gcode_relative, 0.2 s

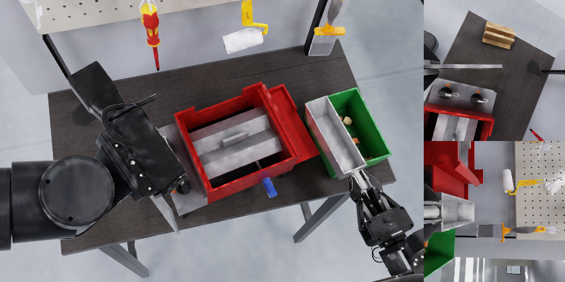R 325 -303 131, 99 14 0, 14 -99 1, 17. L 382 98 325, 28 13 -95, 40 -92 0, 5. Camera 142 44 953, 38 -10 -92, -25 -97 0

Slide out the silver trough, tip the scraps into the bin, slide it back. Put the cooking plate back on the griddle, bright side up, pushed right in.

T1 G91 G1 X-3.6 Y9.3 Z1.1 A0.3 B0.0 C0.7 S0.0
T2 G91 G1 X0.0 Y0.0 Z0.0 A0.0 B0.0 C0.0 S0.0
